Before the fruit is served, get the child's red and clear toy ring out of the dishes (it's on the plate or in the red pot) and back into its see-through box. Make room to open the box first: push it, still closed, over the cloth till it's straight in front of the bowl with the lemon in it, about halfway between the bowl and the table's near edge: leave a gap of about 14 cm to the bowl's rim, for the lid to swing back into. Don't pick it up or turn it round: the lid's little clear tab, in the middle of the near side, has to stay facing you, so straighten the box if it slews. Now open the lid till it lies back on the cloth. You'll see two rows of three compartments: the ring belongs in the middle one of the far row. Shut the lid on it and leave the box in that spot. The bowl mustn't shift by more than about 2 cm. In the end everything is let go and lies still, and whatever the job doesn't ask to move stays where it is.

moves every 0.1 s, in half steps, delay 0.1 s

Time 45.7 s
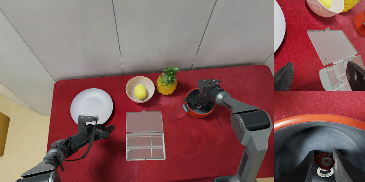C563 R572754360498597525600502501024 L461724317558560555579443479071

R500500500500500500506
hold
hold
hold
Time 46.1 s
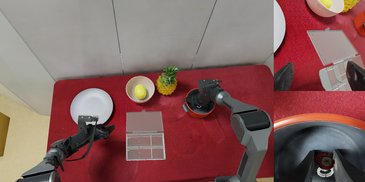C563 R572754360498597525600502501024 L461724317558560555579443479071

R499464492
R498428482
R499398476
R499388472
R495390469
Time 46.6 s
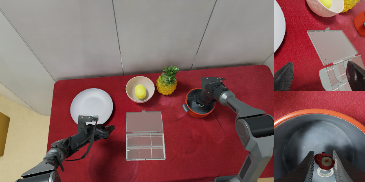C563 R573743357499597524600501500024 L461724317558560555579443479071

R491390471
R465416468
R441442464
R443466470
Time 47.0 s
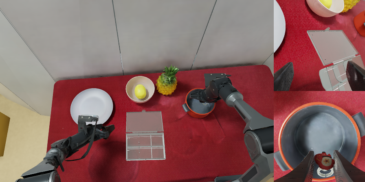C563 R571728352498597524600502501024 L461724317558560555579443479071

R441482468
R437492463
R430496458
R426496458
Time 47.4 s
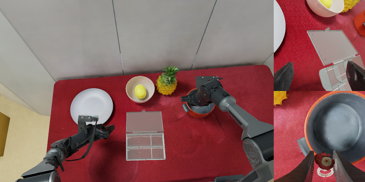C563 R560725347497597524600502501024 L461724317558560555579443479071

R426494458
R428494460
R428496458
R428498456
